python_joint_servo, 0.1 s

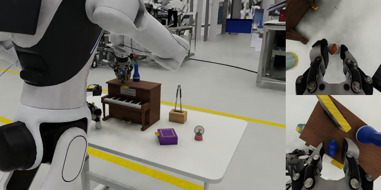R joints 156 74 -165 -96 -37 38 75, 424 51 224, 34 25 -91, 58 -81 0, 40. L joints 60 -36 -5 -108 51 13 -12, 262 92 53, 41 -57 -71, -81 -59 0, 26. Camera -658 -730 565, 81 50 -31, 52 -85 0
right.servo_j([2.719, 1.289, -2.887, -1.675, -0.653, 0.665, 1.306])
right.gripper.move(0.040)
left.servo_j([1.040, -0.623, -0.086, -1.880, 0.894, 0.224, -0.213])
left.gripper.move(0.026)

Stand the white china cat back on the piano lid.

right.servo_j([2.723, 1.282, -2.881, -1.693, -0.654, 0.668, 1.323])
left.servo_j([1.036, -0.616, -0.089, -1.895, 0.892, 0.226, -0.223])
left.gripper.move(0.014)
